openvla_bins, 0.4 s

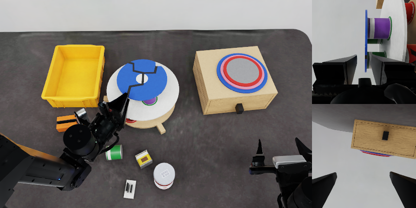R 322 103 641, 7 -71 70, -99 6 16, 88. L -85 -13 690, 49 -75 43, 2 51 86, 22. Camera 734, -1 -51 -86

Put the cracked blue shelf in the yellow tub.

128 128 128 128 128 128 255 132 122 131 128 128 128 64
